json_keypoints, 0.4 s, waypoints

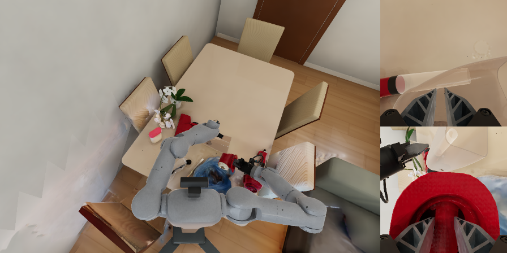R 309 -266 163, 56 67 -49, -30 -39 -87, 19. L 535 -173 109, 36 -21 -91, -52 -85 -1, 9. Camera -146 38 1389, 50 -3 -86, -1 -100 2
{"right": {"points": [242.2, -345.8, 221.8, 315.2, -258.1, 179.9, 303.4, -273.1, 145.9]}, "left": {"points": [491.1, -147.6, 218.2, 527.0, -185.6, 109.2, 542.2, -160.6, 109.4]}}

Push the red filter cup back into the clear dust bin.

{"right": {"points": [242.6, -365.8, 224.5, 312.7, -282.4, 173.2, 306.6, -290.4, 155.9]}, "left": {"points": [480.4, -147.0, 204.7, 511.5, -183.5, 93.6, 527.3, -158.1, 93.8]}}
